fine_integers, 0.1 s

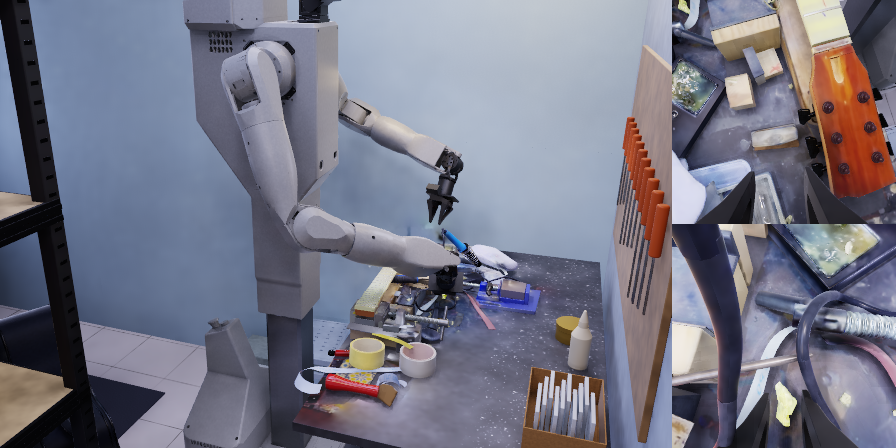R 488 97 26, -12 68 -73, 99 17 0, 20. L 399 363 161, -14 -51 -85, -97 25 0, 30. Base. Camera 770 -1726 912, -31 89 -34, 94 33 0
48840,9699,2570,-16086,-18973,-6344,1979,39853,36258,16141,16231,-21035,4662,3007,0,0,0

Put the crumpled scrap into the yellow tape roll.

48907,9570,2249,-16066,-18985,-6368,2165,39853,36258,16138,16241,-20998,4684,3013,-1,-1,4
